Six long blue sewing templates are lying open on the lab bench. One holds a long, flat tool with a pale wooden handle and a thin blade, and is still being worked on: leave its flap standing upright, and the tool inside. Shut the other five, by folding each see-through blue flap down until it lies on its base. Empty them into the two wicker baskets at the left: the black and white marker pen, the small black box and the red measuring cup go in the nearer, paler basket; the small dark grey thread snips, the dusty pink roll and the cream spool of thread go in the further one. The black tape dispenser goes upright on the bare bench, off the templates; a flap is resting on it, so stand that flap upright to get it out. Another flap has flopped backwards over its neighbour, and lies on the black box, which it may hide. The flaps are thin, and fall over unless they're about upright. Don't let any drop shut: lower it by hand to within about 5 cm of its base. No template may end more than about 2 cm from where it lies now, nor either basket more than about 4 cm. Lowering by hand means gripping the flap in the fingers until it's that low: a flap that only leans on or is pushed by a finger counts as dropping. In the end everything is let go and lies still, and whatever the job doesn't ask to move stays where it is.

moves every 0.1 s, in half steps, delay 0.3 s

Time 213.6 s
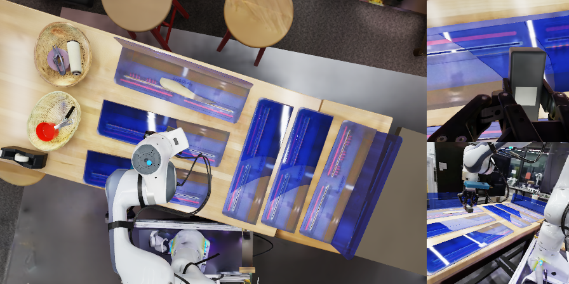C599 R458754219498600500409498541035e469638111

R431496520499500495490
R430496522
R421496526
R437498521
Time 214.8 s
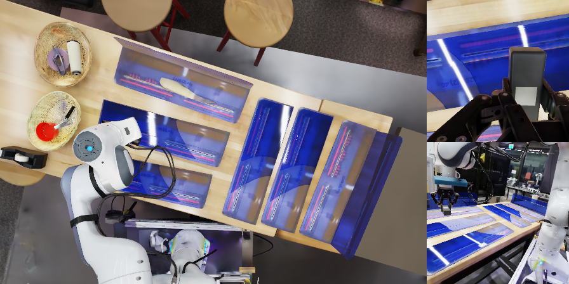C599 R423752227497600500410498544035e465642123

R430498525500498493490
R427500527500498493490
R416498530501500494490
R432500526
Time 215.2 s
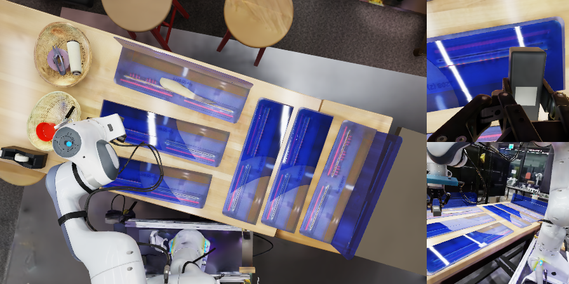C599 R412751229497600500411498545035e463644128

R429500526
R426498529501498494490
R415496532501500494490
R429498526501500494490
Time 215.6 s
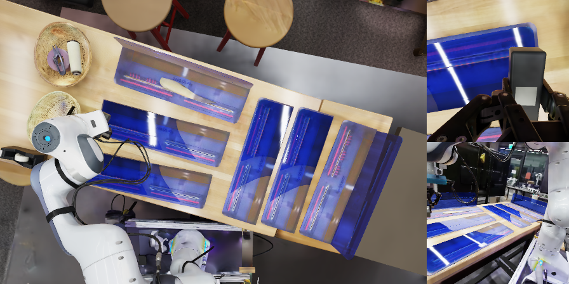C599 R401750232497600499411498545035e460648134

R426500529501500494490
R422500531501498494490
R414500533501498494490
R427500530503498495490
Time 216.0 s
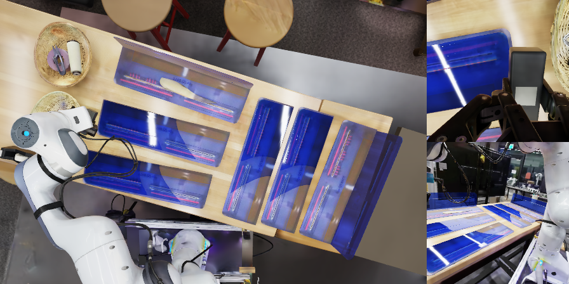C599 R389749234497600499411498546035e456652139

R423506530503500495490
R419510532503500495490
R411514534503500495490
R414536533504500493490
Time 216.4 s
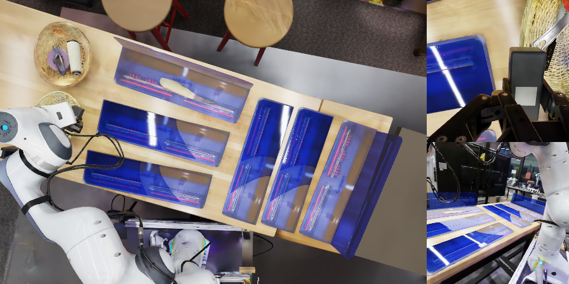C599 R378749237497600499411498547035e451658145

R424556532504498493490
R436568530504498493490
R458554524504498493490
R476550521504498493490
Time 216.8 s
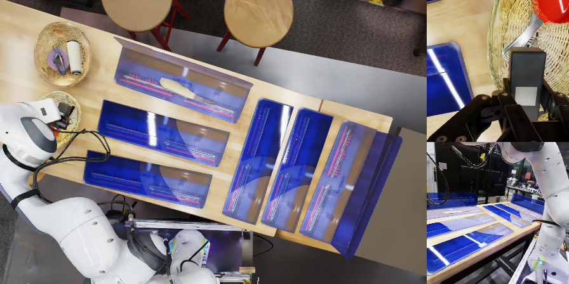C599 R366751240497600498412498547035e445666150

R488542516504498493490
R495538513506498494490
R497534510506498494490
R495528509507498495490
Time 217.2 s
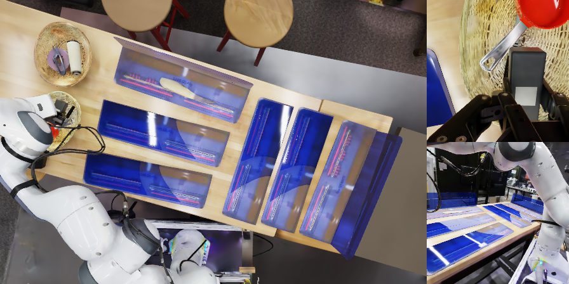C599 R362760242497600497412499547035e441673154

R492524509509498496490
R491524511510496494490
R492524509510496494490
R493526508510496494490
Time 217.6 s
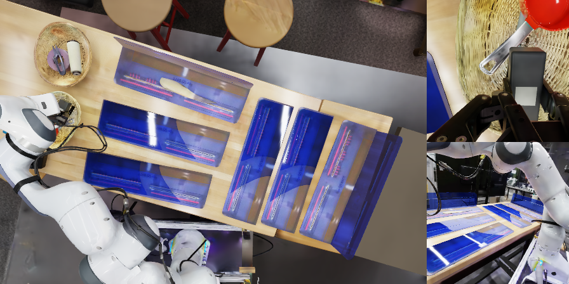C599 R362764242498600496412500548035e440675155

R493528508509498496490
R493524508509498496490
R496518507509496496490
R494512506509496496490
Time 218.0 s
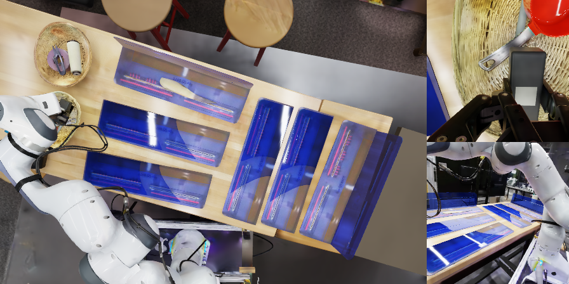C599 R362766242498600496412500548035e440676155

R495510504509496496490
R495510504507496495490
R495510504507496495490
R496508502507496495490
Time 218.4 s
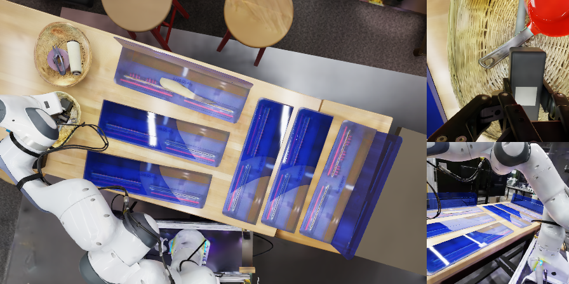C599 R362767242498600496412500548035e439677156

R497508501505498496490
R499508497
R500508496
R500506496
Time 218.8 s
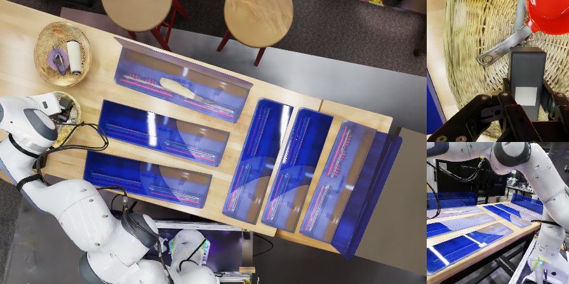C599 R361768244500600500411500546035e439677155

R500506496
R500502496500500500519
R499498497500500500519
R499466497500500500519
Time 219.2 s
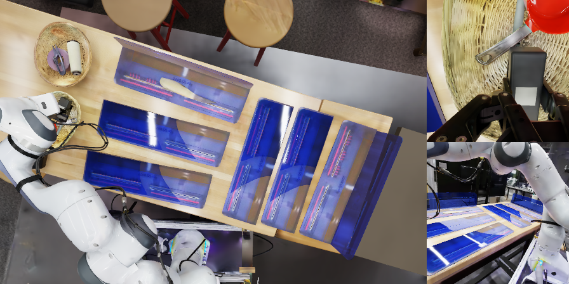C599 R361768244500600500411500546035e438677155

R500432500500500500512
R524412495
R549400487497498501500
R579418471
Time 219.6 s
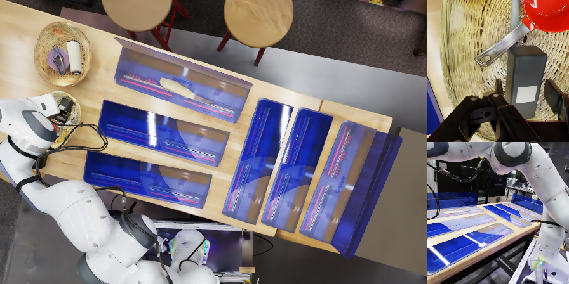C599 R360766244500600501411499546054e439675154

R601442457493496500500
R611464444490496501500
R591476446491494504500
R588478444493494505500
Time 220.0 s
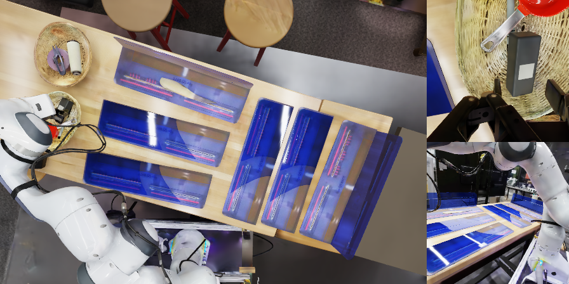C599 R366757244501600503412499547054e442670151

R587478441494494506500
R592476440495494509500
R579476446496494507500
R582474446496492507495
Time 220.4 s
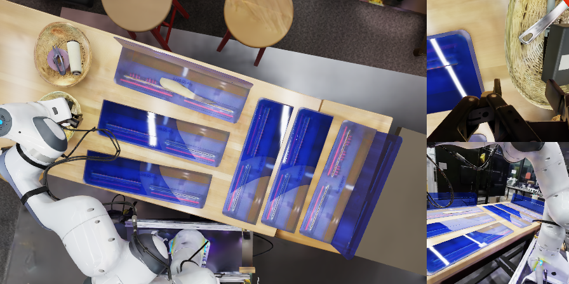C599 R379756240501600500412501547054e449661147

R585474445496492507495
R588474442496492507500
R575476451496494507500
R577474450498494508500
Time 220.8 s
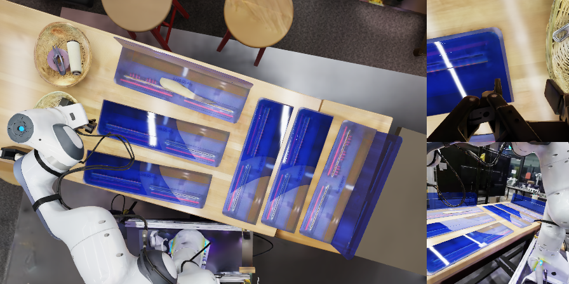C599 R391755235500600499411501546049e455654140

R578474448498494508500
R588474447498494508500
R573476454499494506500
R577474454499494506500
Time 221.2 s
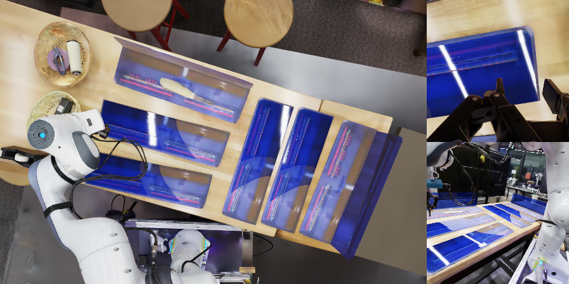C599 R402754230499600498411500545049e459648134

R577474454500492507500
R585474452499492509500
R571476458500494507500
R573476457500494507500
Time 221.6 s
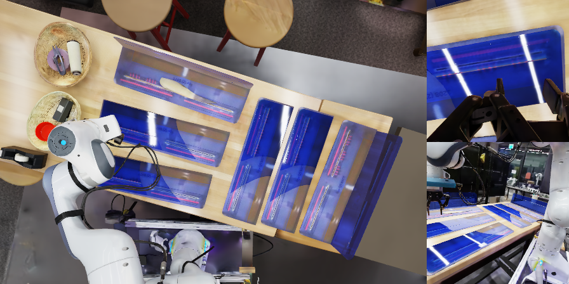C599 R414753225499600497411500545049e463644127

R574476455500494507500
R583476453499494509500
R569476461500494507500
R569476461500494507500
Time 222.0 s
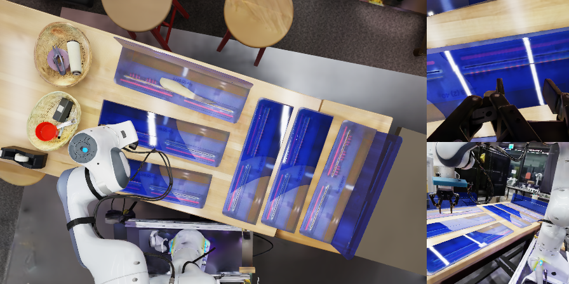C599 R426753221498600496410500544049e465641120

R570476459500492507500
R579476455500492507500
R566476462500494507500
R567476460500494507500
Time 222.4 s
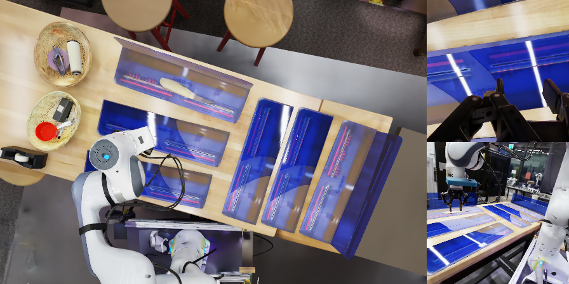C599 R437752216497600495410499543049e467638113

R568476458500494507500
R577476454499492509500
R562476460500492507500
R565476459499494509500
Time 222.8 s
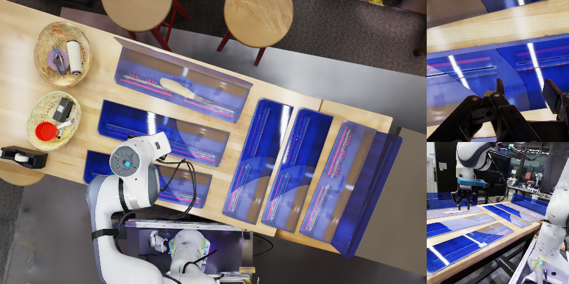C599 R450751212496600495410499543049e469637106

R567474456498494508500
R575474453498492508500
R561474459498492508500
R563474458498492508500
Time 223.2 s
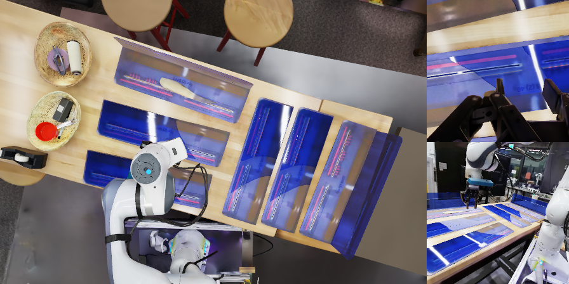C599 R460750208495600495409498542049e470636102

R565474455498492508500
R575474453498492508500
R562474460499494506500
R565474459499494506500
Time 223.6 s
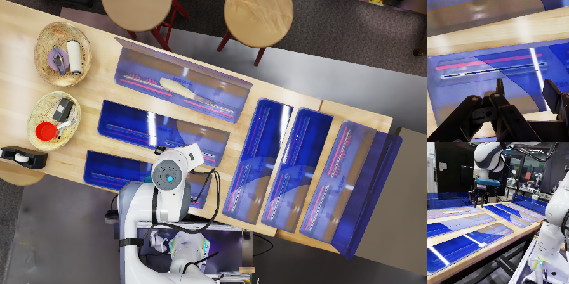C599 R472749204494600494409497541049e471636098

R568474458500492504500
R578474453498492503500
R567474460498492503500
R571474458498492503500
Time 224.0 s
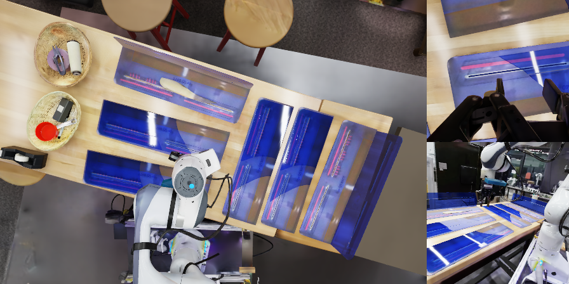C599 R484748199492599494409495541049e472636094

R575474458498490503500
R586474455496490502500
R571476460497490501500
R573476461497490501500
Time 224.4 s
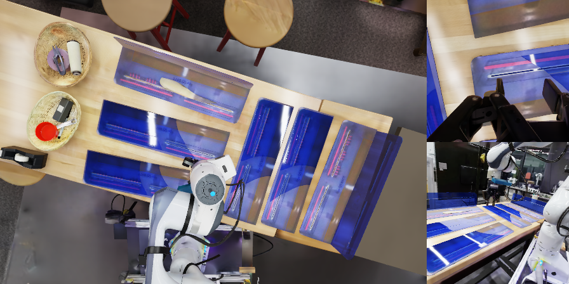C599 R495748195490599494409493541049e473636092

R574474460499490502500
R585472457498490503500
R570472462498492503500
R574470464496492502500
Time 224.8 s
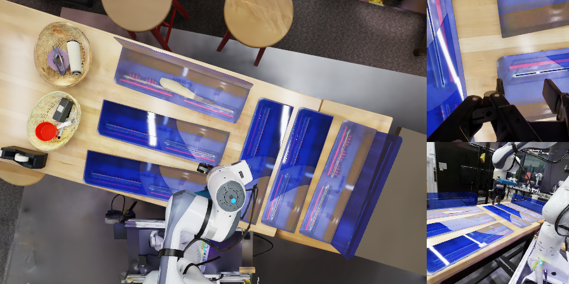C599 R505747191490599493408493540049e474636091

R576470465497492501500
R587468465497490501500
R574470471496490502500
R577470470496492502500
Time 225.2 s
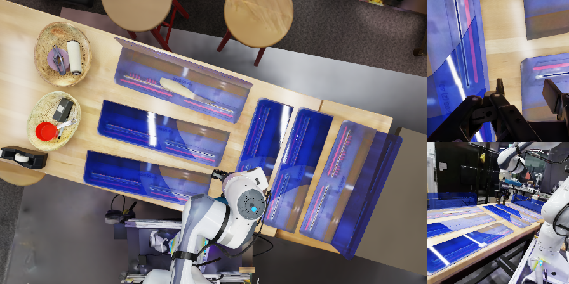C599 R517747185489599493408493539049e475636090

R581472471496492502500
R592474468496490502500
R579478474495490504500
R582478473494492503500
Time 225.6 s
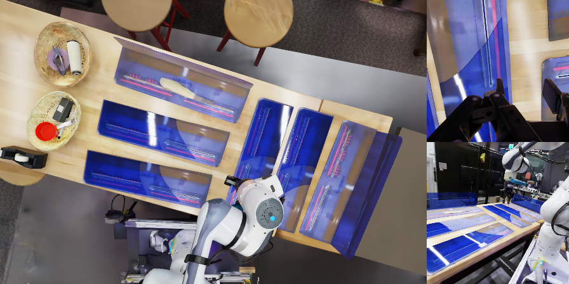C599 R526745181489599493408492539049e476636089

R587478474494492503500
R595476472494490503500
R581478475494490503500
R584478474494492503500
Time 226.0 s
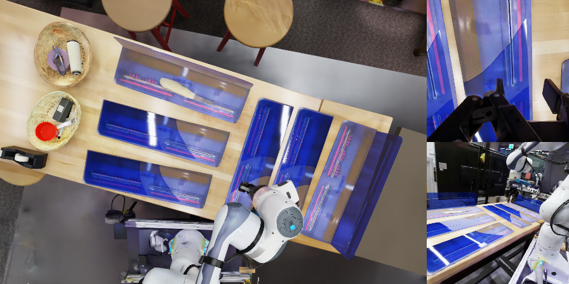C599 R537744176488599493408491538049e478636091

R587478474494492503500
R596476470494490503500
R584478474494490503500
R585478473495492504500
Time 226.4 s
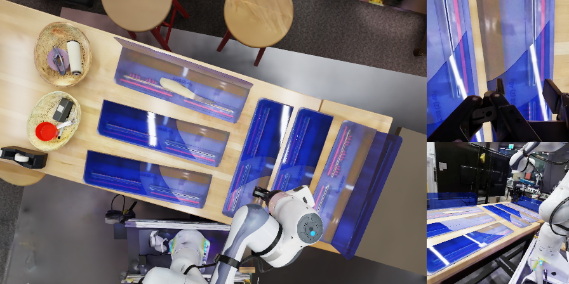C599 R548743172487599492408491537049e481636094

R587478474495492504500
R596476470495490504500
R580478477495492504500
R582478478494492506500
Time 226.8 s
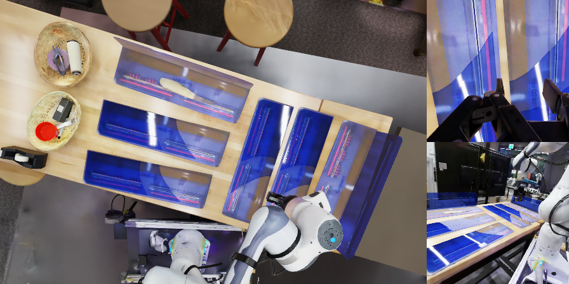C599 R560742167487599491407491536049e484637099

R584478479496492507500
R594478478496492507500
R579480483498492508500
R580480486499492509500
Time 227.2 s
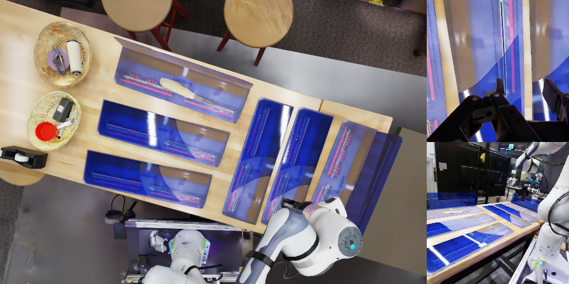C599 R572741162487599489407492535049e487638103

R581482487499492509500
R591480483501494510500
R576482488501494510500
R579482488501494510500
